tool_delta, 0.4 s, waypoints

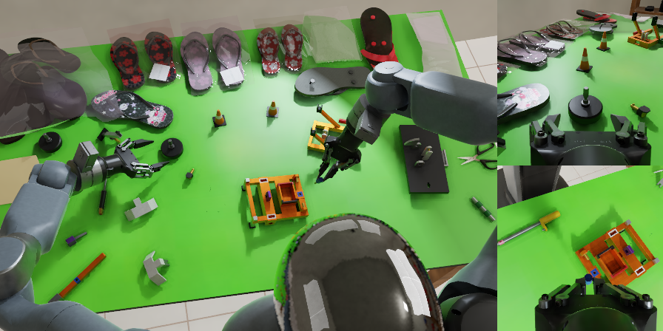R 177 1102 509, -37 89 -28, -89 -25 39, 11. L -237 1178 619, 70 50 51, 60 0 -80, 76. Camera 1206, 0 90 44, 100 0 0

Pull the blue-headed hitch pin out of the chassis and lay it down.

R503478503493470459489 L500500500500500500499
